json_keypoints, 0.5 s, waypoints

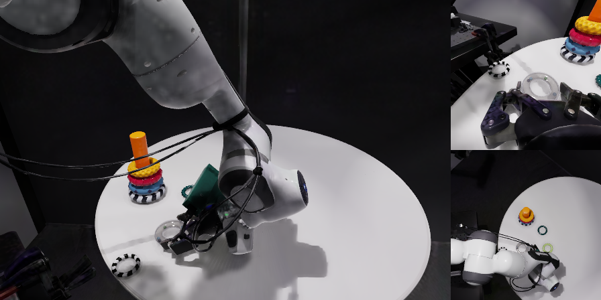R 460 2 14, -44 72 -53, 85 52 0, 88. Camera 184 -485 537, 60 64 -48, 72 -69 -1
{"arm": {"points": [512.7, -84.8, 77.6, 413.7, -25.7, 14.3, 505.6, 30.1, 14.0]}}

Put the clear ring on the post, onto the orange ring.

{"arm": {"points": [516.1, -70.4, 127.5, 427.7, -4.7, 64.3, 498.6, 38.2, 64.1]}}
